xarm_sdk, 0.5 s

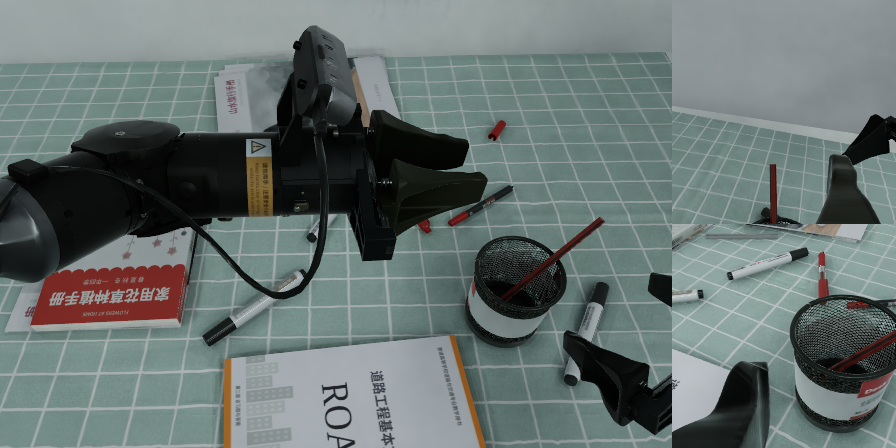R 231 -196 166, 78 49 -39, 52 -85 -2, 99. L 283 -50 287, 10 -99 -11, -99 -11 10, 33. Camera 20 35 563, 62 1 -79, -1 -100 -2
right.set_servo_cartesian([230.6, -196.5, 165.7, -176.9, -67.1, 28.4])
right.set_gripper_position(842)
left.set_servo_cartesian([283.5, -49.6, 287.4, 137.9, -81.7, -41.7])
left.set_gripper_position(277)

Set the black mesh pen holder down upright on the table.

right.set_servo_cartesian([233.1, -200.8, 178.6, -180.8, -67.5, 31.2])
right.set_gripper_position(850)
left.set_servo_cartesian([283.8, -48.3, 294.2, 143.6, -81.9, -47.1])
left.set_gripper_position(291)
